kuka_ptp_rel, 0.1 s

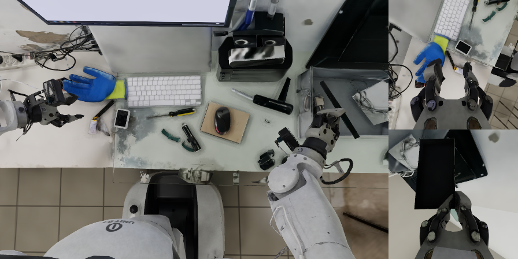R joints -92 67 59 -134 -78 10 51, 409 -535 277, 78 -56 -28, 62 64 46, 2. L joints 142 22 -136 -104 7 -36 -23, 438 218 154, 25 -62 -74, -93 -37 0, 47. Camera 296 -201 926, 10 5 -99, 1 -100 -5

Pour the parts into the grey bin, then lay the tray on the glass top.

R: PTP_REL {A1 4.82, A2 1.86, A3 0.48, A4 0.79, A5 4.19, A6 -4.05, A7 -8.87}
R: GRIP(0.0)
L: GRIP(48.0)
